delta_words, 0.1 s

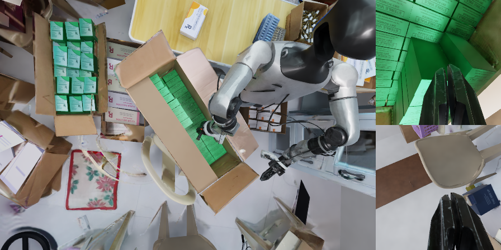R 439 713 -253, -62 36 -70, 47 88 4, 0. L 164 782 -44, -32 93 -17, -48 -31 -82, 0. Camera 848, 15 99 -2, 99 -15 0

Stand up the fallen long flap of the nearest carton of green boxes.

R left 38 up 26 near 9 tipaway 2 tipleft 7 L right 9 up 7 near 15 tipnear 3 ccw 1 tipright 1
